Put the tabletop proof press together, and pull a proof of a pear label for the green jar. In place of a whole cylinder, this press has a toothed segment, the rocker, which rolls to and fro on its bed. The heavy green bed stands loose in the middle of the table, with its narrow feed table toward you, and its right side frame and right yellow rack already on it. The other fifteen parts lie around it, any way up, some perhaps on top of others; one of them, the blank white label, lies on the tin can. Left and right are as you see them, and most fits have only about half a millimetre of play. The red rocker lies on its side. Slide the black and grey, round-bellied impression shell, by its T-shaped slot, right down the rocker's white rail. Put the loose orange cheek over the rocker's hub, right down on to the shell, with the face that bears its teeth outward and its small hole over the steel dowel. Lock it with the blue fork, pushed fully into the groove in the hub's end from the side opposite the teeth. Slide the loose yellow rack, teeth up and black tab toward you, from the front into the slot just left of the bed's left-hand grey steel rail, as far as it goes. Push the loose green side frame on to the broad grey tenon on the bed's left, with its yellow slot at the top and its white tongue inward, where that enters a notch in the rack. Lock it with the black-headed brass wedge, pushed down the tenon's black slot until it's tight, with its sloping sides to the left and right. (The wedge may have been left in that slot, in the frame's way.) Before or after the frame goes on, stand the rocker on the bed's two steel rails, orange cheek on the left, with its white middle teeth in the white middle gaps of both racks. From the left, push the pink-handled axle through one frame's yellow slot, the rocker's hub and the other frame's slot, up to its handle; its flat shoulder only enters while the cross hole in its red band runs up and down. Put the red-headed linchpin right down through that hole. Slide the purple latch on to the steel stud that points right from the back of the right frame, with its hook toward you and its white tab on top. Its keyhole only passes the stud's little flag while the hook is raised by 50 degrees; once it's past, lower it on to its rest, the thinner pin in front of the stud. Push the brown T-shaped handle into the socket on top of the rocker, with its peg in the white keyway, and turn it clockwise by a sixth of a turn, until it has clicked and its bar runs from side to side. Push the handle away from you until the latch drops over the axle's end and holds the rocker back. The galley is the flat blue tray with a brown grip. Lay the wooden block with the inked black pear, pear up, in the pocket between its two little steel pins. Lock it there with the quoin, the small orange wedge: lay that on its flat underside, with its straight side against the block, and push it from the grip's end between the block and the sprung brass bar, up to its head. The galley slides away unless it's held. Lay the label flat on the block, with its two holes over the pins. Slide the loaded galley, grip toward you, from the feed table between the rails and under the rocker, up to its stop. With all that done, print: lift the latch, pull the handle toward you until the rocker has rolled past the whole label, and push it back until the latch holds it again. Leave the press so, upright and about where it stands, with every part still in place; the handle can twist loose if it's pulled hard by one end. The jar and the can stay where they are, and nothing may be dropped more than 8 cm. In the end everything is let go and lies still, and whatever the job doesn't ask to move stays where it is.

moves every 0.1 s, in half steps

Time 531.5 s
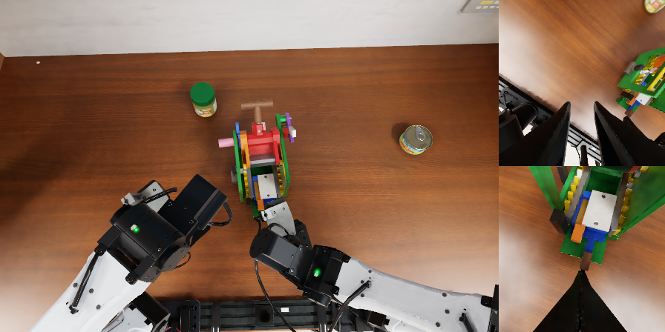C569 R515685280480580556593499536000 L468655275485595528574492567031

R496506511496494497500
R495506509496494497500
R494506510497494499500
R494506507496494500500
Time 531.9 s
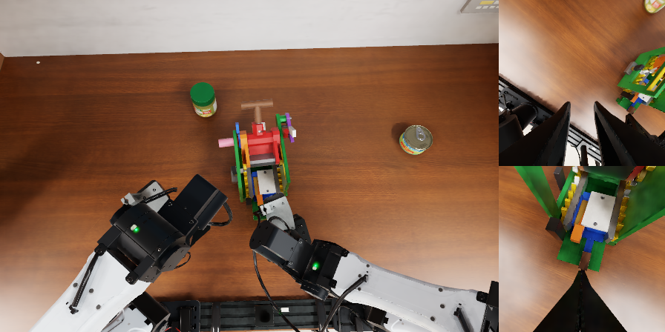C569 R515685283480580557593498536000 L468655275485595528574492567031

R494506507495494498500
R494506507495494498500
R494506501496492500500
R494508496496492500500
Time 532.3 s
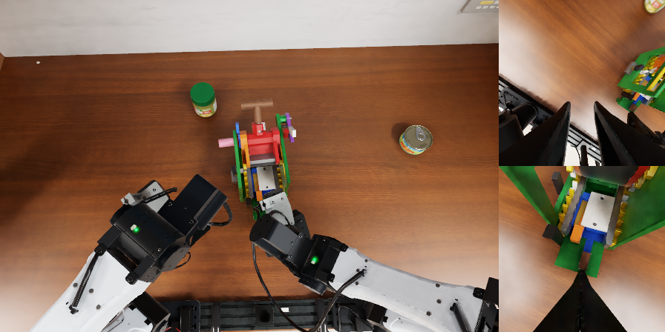C569 R515684285480580557593498536000 L468655275485595528574492567031

R495508494496494500500
R497508493493494499500
R496508491494494501500
R496508491494496501500
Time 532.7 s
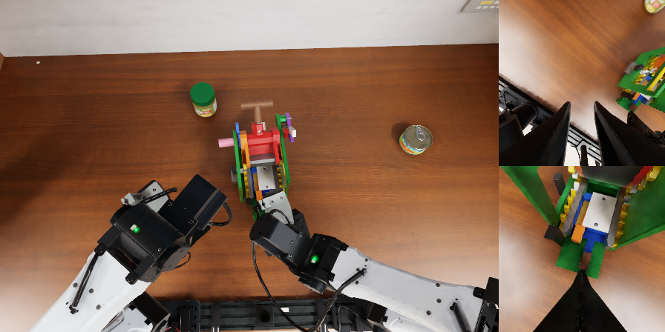C569 R515684285479580556593498537000 L468655275485595528574492567031

R498508490496496500500
R499508494
R500506496
R503504496
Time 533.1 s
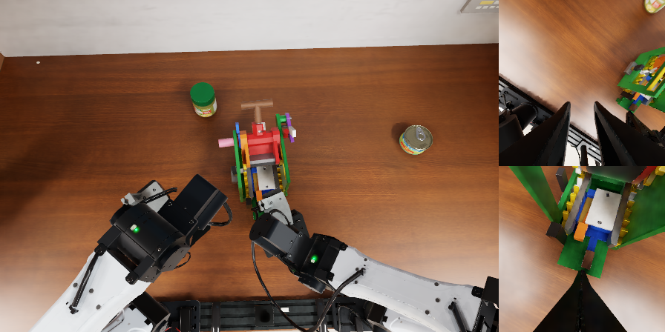C569 R514685284478581554592499538000 L468655275485595528574492567031

R503504496
R504502498
R504502498
R504502498
R504502498
R504502498
R504502498
R504502498
R504502498
R504502498
hold
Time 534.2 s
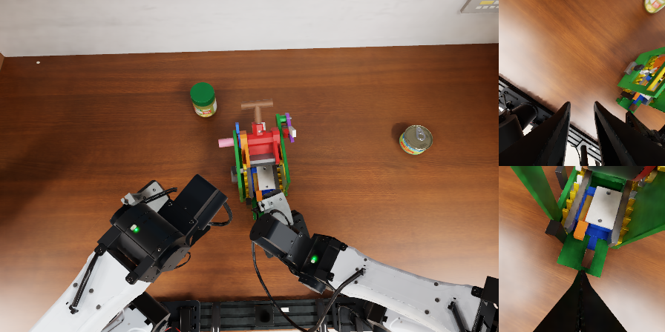C569 R514685284479581554592499538000 L468655275485595528574492567031

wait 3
R499498507
R499498512
R498498519
R495498527
R491500528
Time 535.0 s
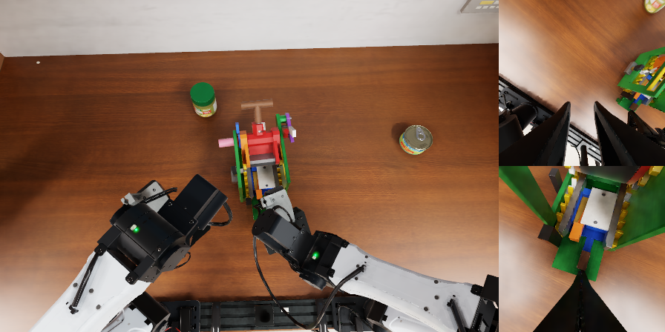C569 R516686286480581555593498537000 L468655275485595528574492567031

R488498530
R485496525
R484496523
R484496523
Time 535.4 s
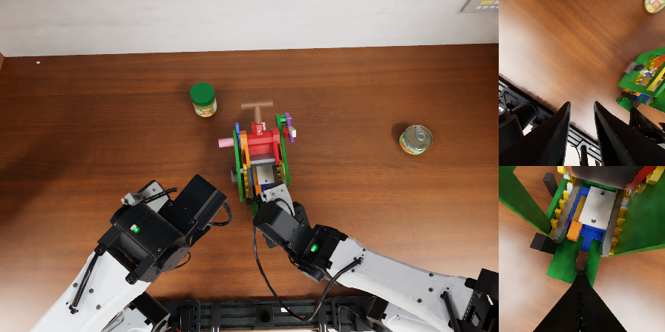C569 R516686289480581555593498537000 L468655275485595528574492567031

R484496523
R483494521
R484496518
R484496517
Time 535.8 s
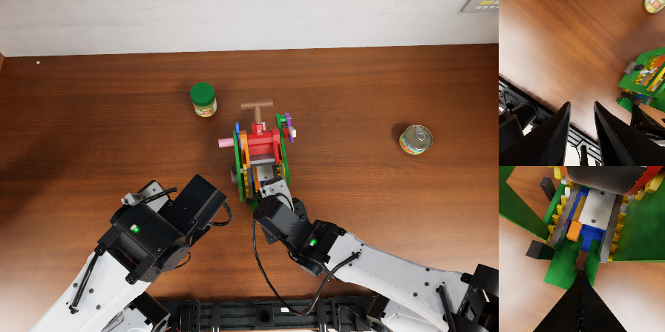C569 R515686291480581555593498537000 L468655275485595528574492567031

R484496512
R485496510
R486496509
R486496509
R486496509
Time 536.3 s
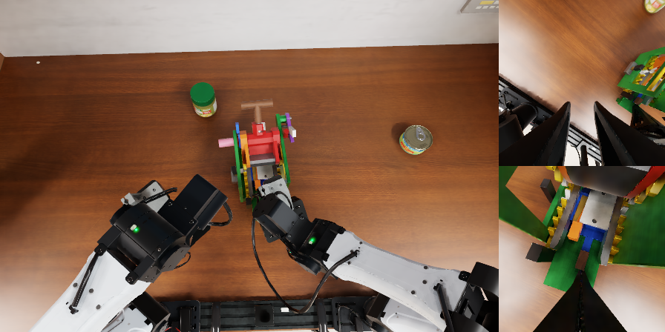C569 R515686292480581555593498538000 L468655275485595528574492567031

R487496506
R487496506
R490496507
R490494507
R490494507
R490494507
R490494507
R490494507
R490494507
R490494507
R489492505
R490488502
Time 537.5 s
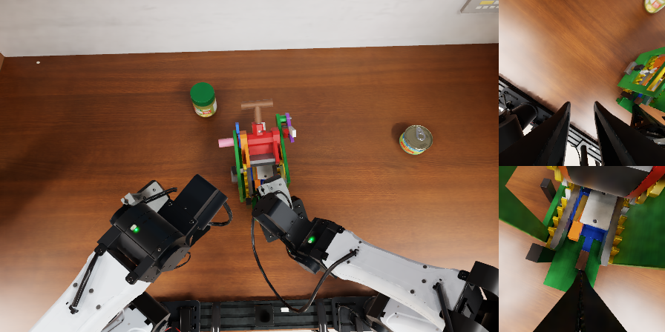C569 R515686292480582554593497538000 L468655275485595528574492567031

R493478494
R494468487500498500500
R502444486503496501500
R504420485508492503500
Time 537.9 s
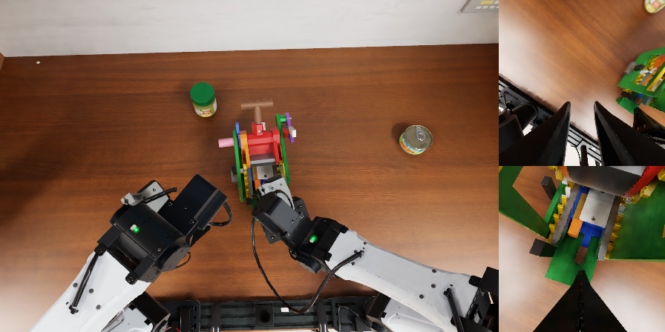C569 R516682290482583552592496539000 L468655275485595528574492567031

R503402496514486507500 L505498506501502502540
R503398505516480506500 L510496515501504502540
R506412508514480502500 L513496518501504502536
R508414512515478499500 L518496529500510504519
